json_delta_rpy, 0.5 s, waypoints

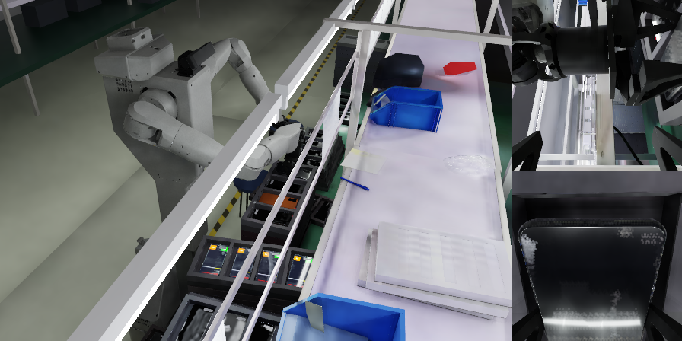R 427 323 368, -8 -1 -100, -4 100 -1, 78. L 407 431 470, 65 -76 1, 0 -1 -100, 89. Camera 921 -1433 1603, -30 77 -56, 93 36 0

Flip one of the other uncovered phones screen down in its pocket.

{"right": {"position": {"x": -6.4, "y": 0.2, "z": -18.7}, "rotation": {"roll": 0.2, "pitch": -6.1, "yaw": 0.5}, "grip": 0.71}, "left": {"position": {"x": 0.0, "y": -0.1, "z": 0.1}, "grip": 1.00}}
